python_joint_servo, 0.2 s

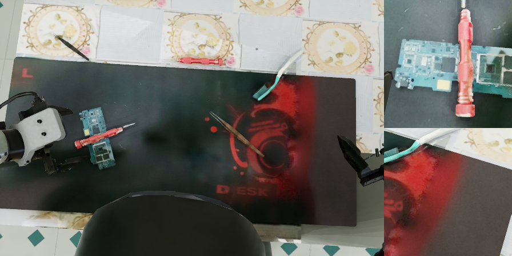R joints -8 -20 -40 -28 -14 52 81, 244 -261 152, 72 38 -59, 41 -91 -8, 82. L joints 12 72 1 -5 -28 4 -53, 195 225 79, 30 -59 -75, -90 -44 -1, 82. Camera 120 6 750, 16 2 -99, 11 -99 0
right.servo_j([-0.140, -0.354, -0.695, -0.496, -0.250, 0.914, 1.411])
right.gripper.move(0.082)
left.servo_j([0.208, 1.259, 0.023, -0.094, -0.486, 0.065, -0.928])
left.gripper.move(0.082)

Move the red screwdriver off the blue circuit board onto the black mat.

left.servo_j([0.226, 1.314, -0.037, -0.033, -0.549, -0.040, -0.903])
